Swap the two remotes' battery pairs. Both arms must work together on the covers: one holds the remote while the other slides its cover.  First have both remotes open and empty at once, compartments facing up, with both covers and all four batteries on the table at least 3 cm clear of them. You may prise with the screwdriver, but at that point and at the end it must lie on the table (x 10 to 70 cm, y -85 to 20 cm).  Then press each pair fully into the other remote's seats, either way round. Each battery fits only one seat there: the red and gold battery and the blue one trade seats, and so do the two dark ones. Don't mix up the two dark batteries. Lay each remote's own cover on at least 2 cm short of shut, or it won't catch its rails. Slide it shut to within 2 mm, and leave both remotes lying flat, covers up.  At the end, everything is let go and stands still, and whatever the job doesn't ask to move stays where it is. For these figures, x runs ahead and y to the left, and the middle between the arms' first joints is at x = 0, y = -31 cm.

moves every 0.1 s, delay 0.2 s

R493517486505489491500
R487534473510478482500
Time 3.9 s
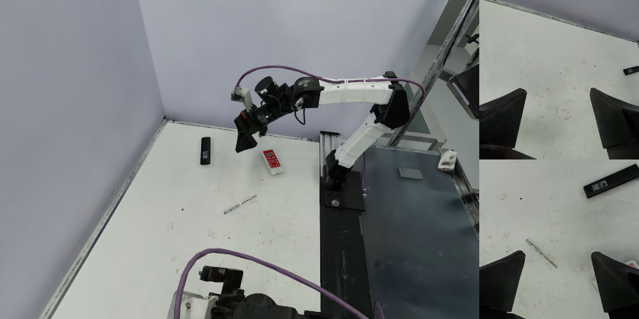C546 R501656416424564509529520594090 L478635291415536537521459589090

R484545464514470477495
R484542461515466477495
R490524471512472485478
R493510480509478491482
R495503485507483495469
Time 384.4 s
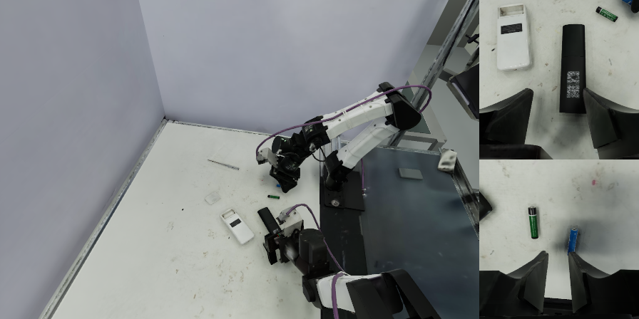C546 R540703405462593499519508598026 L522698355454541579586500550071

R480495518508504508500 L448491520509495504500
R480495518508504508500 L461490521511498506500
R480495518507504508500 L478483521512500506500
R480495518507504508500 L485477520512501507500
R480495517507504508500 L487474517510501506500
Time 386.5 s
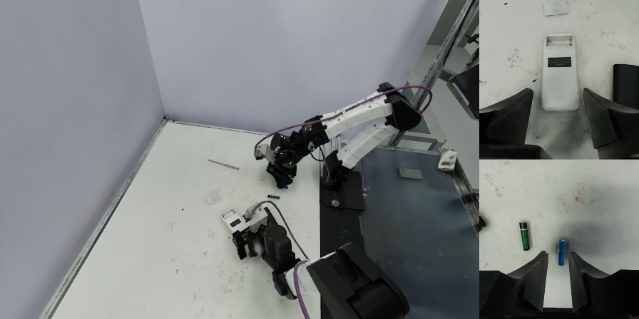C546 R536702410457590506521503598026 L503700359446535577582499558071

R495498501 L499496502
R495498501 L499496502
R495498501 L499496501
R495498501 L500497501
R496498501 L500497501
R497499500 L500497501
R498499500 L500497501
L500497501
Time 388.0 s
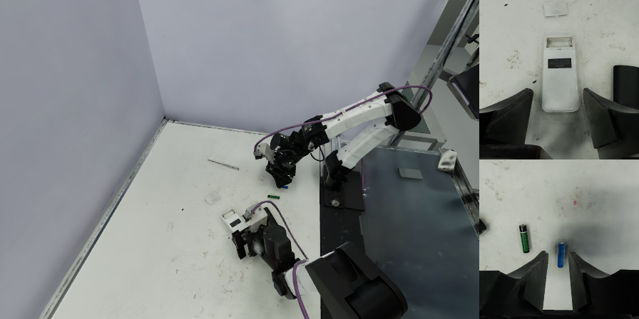C546 R535702410456589507521503598026 L503701360446535577582499557071

L502512499497499498500
L502511498497499499500
L502512498497499498500
L503514497497499498500
L503513497497499498500
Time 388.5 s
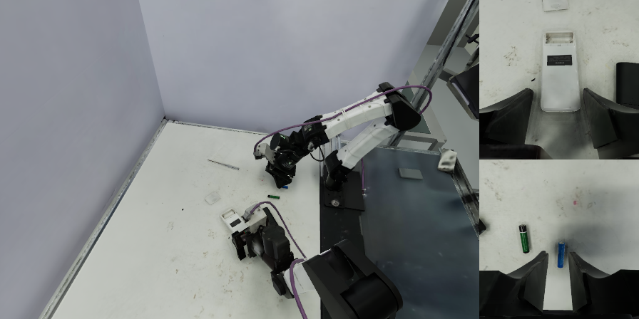C546 R535702410456589507521503598026 L503703360447537576582499558071

L503514497497499498500
L503514497497499498500
L503513497497499498500
L500500500500500500500
hold
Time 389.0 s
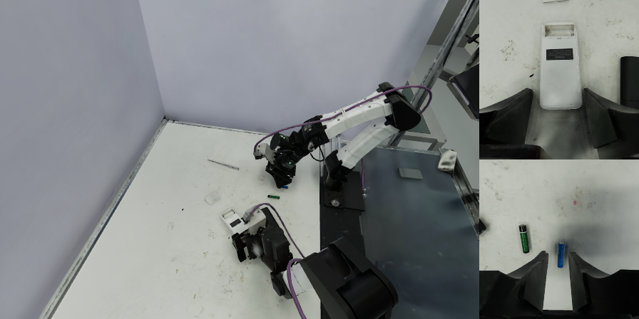C546 R535702410456589507521503598026 L503705359447538576582499558071

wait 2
L502508496497500498500
L504514492495500497500
L506519490493500496500
L507522488492500496500
L507525486490500495500
L508528485490500495500
L509530484489500494500
L510533482488500494500
L511535481487500493500
L511537480486500493500
L511537480486500493460
L511537480486500493460
L511536480486500493460
L511537480486500493467
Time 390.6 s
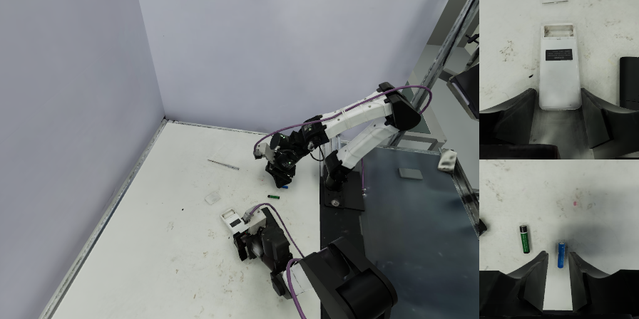C546 R535702410456589507521503598026 L503705360447538576582499557054

L510536480486500493467
L511536480486500493467
L511536480486500493490
L510536480486500493490
L510536480486500493490
L510536480486500493490
L510536480487499493490
L510535480487499493490
L510534481487499493490
L510534481487500493490
R502503500500501498500 L510534481487500493490
R503505500500501497500 L510534481487500493490
R504507501500502496500 L510534481487500493490
R505507501500502496500 L510534481487500493490
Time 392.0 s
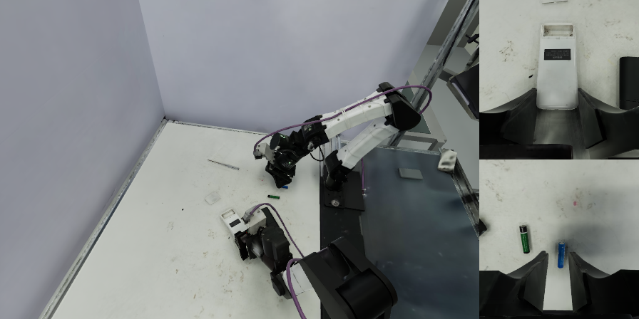C546 R535702410457590508522502598026 L503705360447538576582499557054

R506507501500502495500 L510534481487499493490
R506507501500502495500 L510534481487499493490
R507509501500502494500 L510534481487499493490
R508509500500501494500 L510534481487500493490
R508508500500501495500 L510534481487500493490
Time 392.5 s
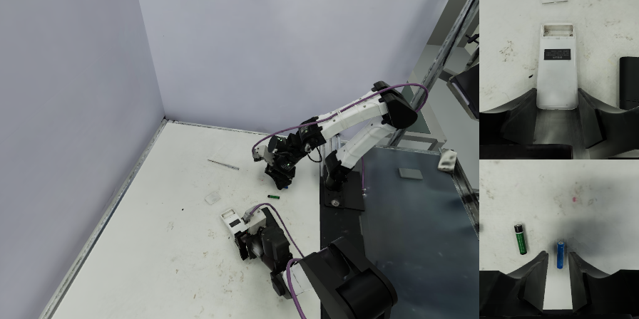C546 R537705410462592508524501597026 L503705360447538576582499557054

R508508500500500494500 L510534481487500493490
R509509501500500494500 L510534481487500493490
R509509501500500493500 L510534481487500493490
R509509500500500494500 L510534481487499493490
R509509500500500493500 L510534481487499493490
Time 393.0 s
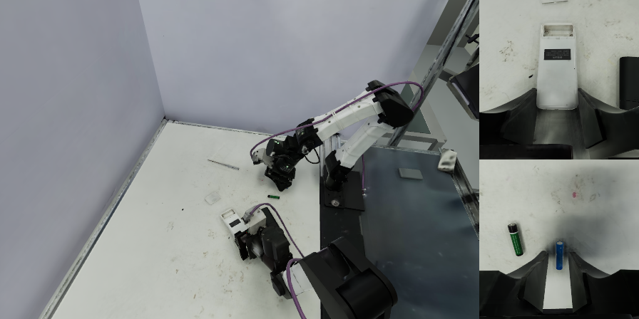C546 R538707410467594508524500597026 L503705360447538576582499557054

R500500500500500500500 L510534481487499493490
L510534481487500493490
L510534481487500493490
L510534481487500493490
R503500500 L510534481487500493490
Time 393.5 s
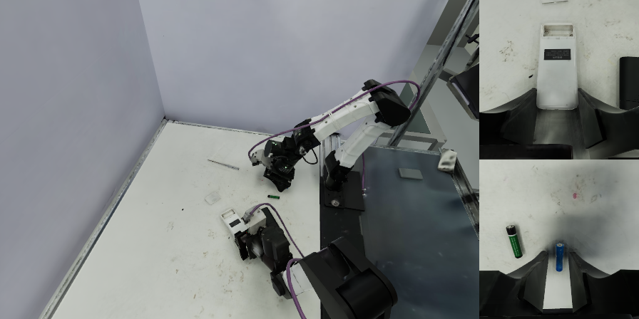C546 R537708410468594508524500597026 L503705360447538576582499557054

R503501500 L510534481487499493490
R503501500500500499474 L510534481487499493490
R504502500500500499474 L510534481487499493490
R504502500500500499483 L510534481487500493490
R504502500500500499493 L510534481487500493490
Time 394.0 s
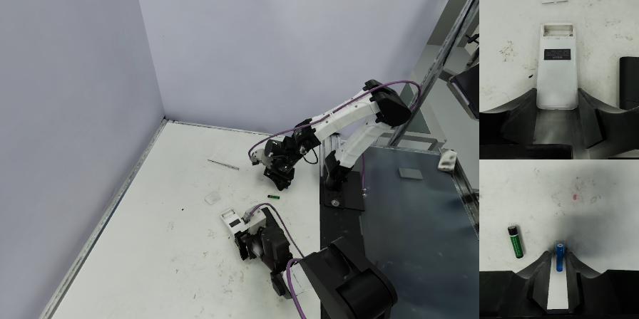C546 R537707410467594508524500597009 L503705360447538576582499557054

R504502500500500499493 L510534481487500493490
R504502500500500499493 L510534481487500493490
R504487500 L510534481487499493490
R504471500 L510534481487499493490
R497460495500497498492 L510534481487499493490
R489454491500494499492 L510534481487500493490
R475470477500485497492 L510534481487500493490
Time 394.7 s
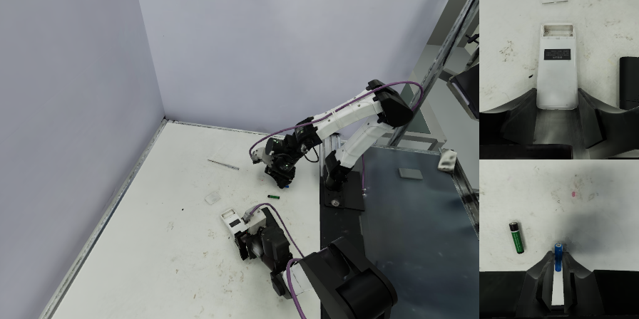C546 R535699410464593508524501597009 L503705360447538576582499557054

R467488466501477494492 L510534481487500493490
R457501457501471493492 L510534481487500493490
R450503454501468496492 L510534481487499493490
R442498453499467500493 L510534481487499493490
R437495450498466503492 L510534481487499493490
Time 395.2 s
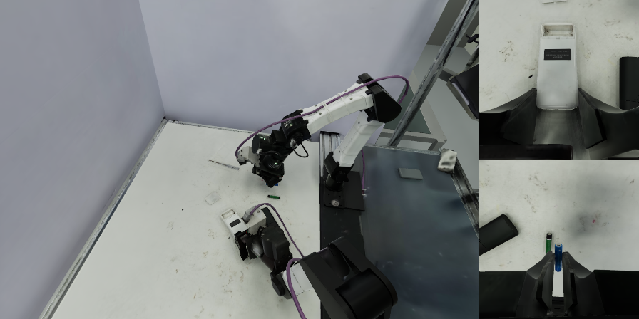C546 R522695400468595503502498600009 L503705360447538576582499557054

R436496449497465502492 L510534481487500493490
R438497449498464502493 L510534481487500493490
R443502451498465501492 L510534481487500493490
R449506453498466500492 L510534481487500493490
R471519467498475498492 L510534481487500493490
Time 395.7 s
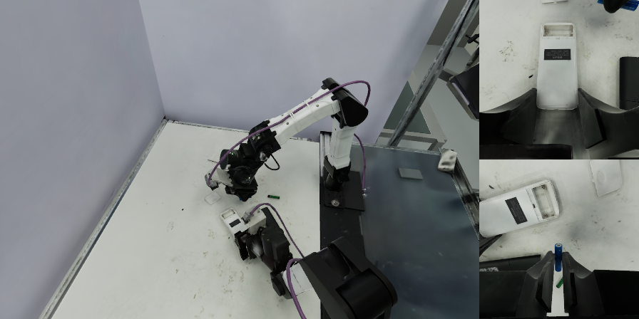C546 R496693383465593490466497594009 L503705360447538576582499557054

R488530479499482497492 L510534481487499493490
R503526489499489496492 L510534481487499493490
R504518491498492497492 L510534481487499493490
R505513491498494497492 L510534481487500493490
R505512491498495497492 L510534481487500493490
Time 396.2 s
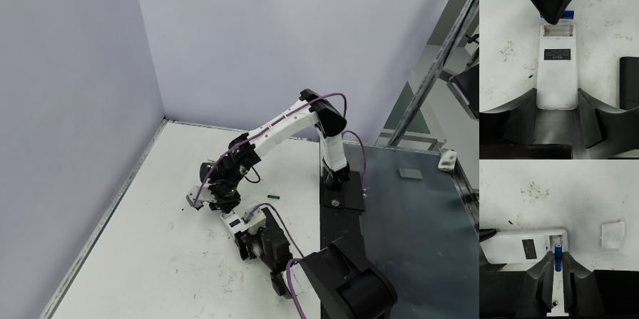C546 R487698377467593485450496586009 L503705360447538576582499557054

R506512492498495497492 L510534481487500493490
R507512492498495496492 L510534481487500493490
R507512492498495496492 L510534481487499493490
R507512493498495496492 L510534481487499493490
R507512493498495496492 L510534481487499493490
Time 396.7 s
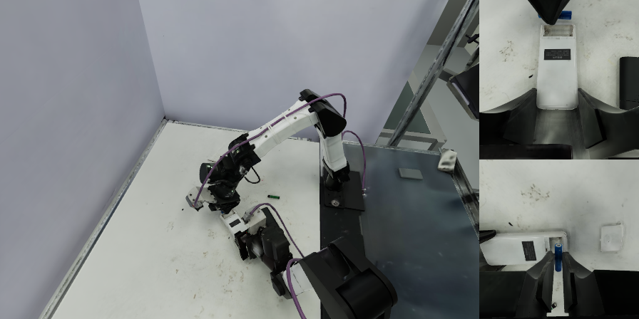C546 R487698377467593484449496586009 L503705360447538576582499557054

R507512492498496496492 L510534481487500493490
R507512493498496496492 L510534481487500493490
R507512493498496496492 L510534481487500493490
R507512493498496496492 L510534481487500493490
R507512493498496496492 L510534481487500493490
R507512493498496496492 L510534481487499493490
R507512493498496496492 L510534481487499493490
R506509495499497497492 L510534480487499493490
R503504496 L510534481487500493490
R501500498 L510534481487500493490
L510534481487500493490
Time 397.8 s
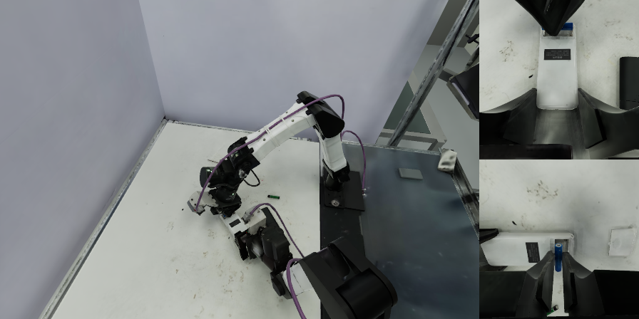C546 R489701375470594482446499584009 L503705360447538576582499557054

L510534481487500493490
L510534481487499493490
R501502501 L510534481487499493490
R502505502500500499492 L510534481487499493490
R503505503 L510534481487500493490
R502506503500501498492 L510534481487500493490
R501508502 L510534481487500493490
R501508502501501498492 L510534481487500493490
R501509503501501497492 L510534481487500493490
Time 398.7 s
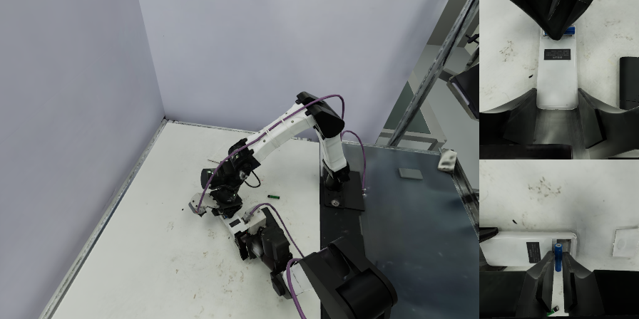C546 R490703375472594482446500584009 L503705360447538576582499557054

R501509503501501497492 L510534481487499493490
R502510503501501497492 L510534481487499493490
R500500500500500500492 L510534481487499493490
L510534481487500493490
L510534481487500493490
L510534481487500493490
R498500501 L510534481487500493490
R497500501 L510534481487499493490
R497500501 L510534481487499493490
R497500501 L510534481487499493490
R497500501 L510534481487500493490
R497500501 L510534481487500493490
R497500501 L510534481487500493490
R497500501 L510534481487500493490
R497500500 L510534481487499493490
L510534481487499493490
L510534481487499493490
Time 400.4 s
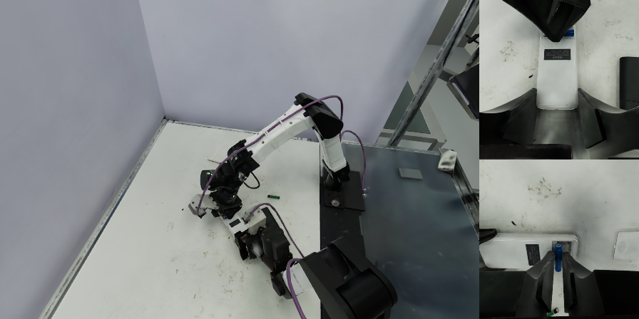C546 R489704375472594482445500584009 L503705360447538576582499557054

L510534481487500493490
L510534481487500493490
L510534481487500493490
L510534481487500493490
R501500500500500500514 L510534481487500493490
R500500500500500500510 L510534481487499493490
R500500500500500500509 L510534481487499493490
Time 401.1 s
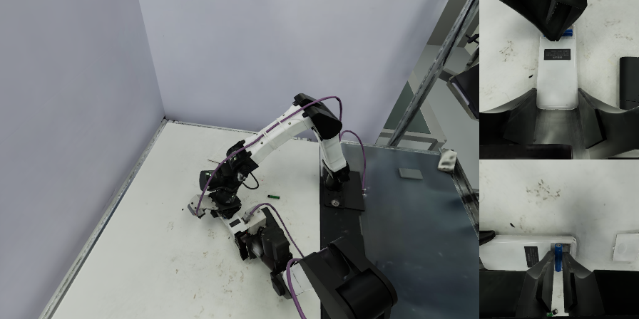C546 R489704375472594482445499584014 L503705360447538576582499557054

L510534481487499493490
R502494499 L510534481487500493490
R502488499 L510534481487500493490
R501484499504501493500 L510534481487500493490
R500481500509502487500 L510534481487500493490
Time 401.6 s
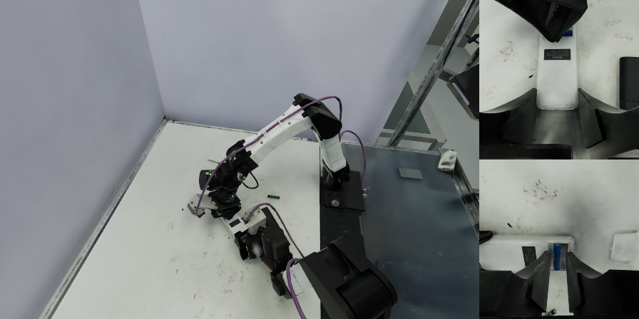C546 R488703376472594482445499583019 L503705360447538576582499557054

R501485500508502489482 L510534481487500493490
R510494504508502491482 L510534481487499493490
R520499509507502492489 L510534481487499493490
R515498509506502495500 L510534481487499493490
R509497507505502498500 L510534481487500493490
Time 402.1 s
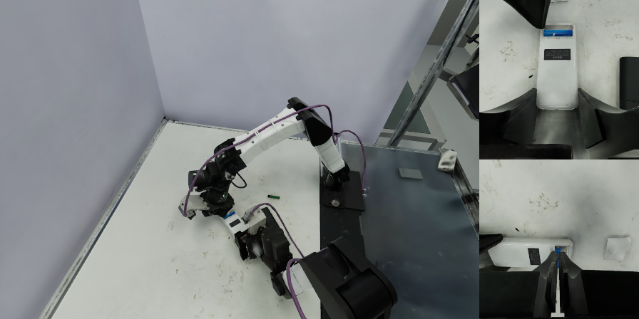C546 R486699374481597485445502584000 L503705360447538576582499557054

R505497506504501499500 L510534481487500493490
R504497505504501500500 L510534481487500493490
R504497505504501500500 L510534481487500493490
R503497505504501500500 L510534481487499493490
R503497505504501500500 L510534481487499493490
R503497505504501500500 L510534481487499493490
R503497505504501500500 L510534481487500493490
R503497505504501500500 L510534481487500493490
R502496504503501500500 L510534481487500493490
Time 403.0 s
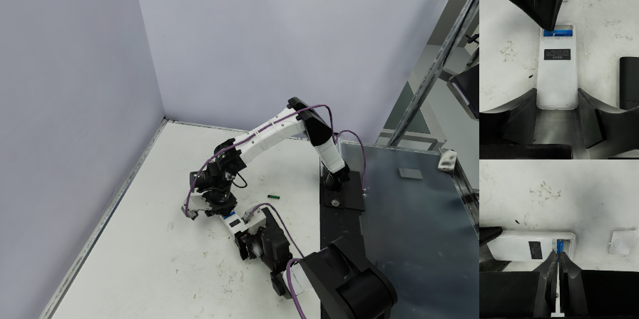C546 R488700375483598487445502584000 L503705360447538576582499557054

R502497502 L510534481487500493490
R500496501 L510534481487500493490
R499496500 L510534481487499493490
R499496500 L510534481487499493490
R499496499 L510534481487499493490
